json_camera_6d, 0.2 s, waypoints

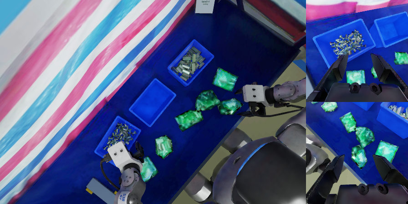R 289 4 822, -61 21 76, -1 -97 25, 68. L -75 149 796, -13 -44 89, 86 -49 -12, 53. Camera 890, 0 -14 -99
{"right": {"position": [0.289, 0.004, 0.822], "rotation": [-0.789, -0.142, -0.598, -0.014, -0.968, 0.249], "gripper": 0.068}, "left": {"position": [-0.075, 0.149, 0.796], "rotation": [-0.491, -0.751, -0.442, 0.861, -0.495, -0.116], "gripper": 0.053}}

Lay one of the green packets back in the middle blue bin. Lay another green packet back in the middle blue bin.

{"right": {"position": [0.289, 0.004, 0.822], "rotation": [-0.788, -0.142, -0.599, -0.015, -0.968, 0.249], "gripper": 0.068}, "left": {"position": [-0.061, 0.176, 0.795], "rotation": [-0.381, -0.801, -0.461, 0.920, -0.377, -0.104], "gripper": 0.059}}
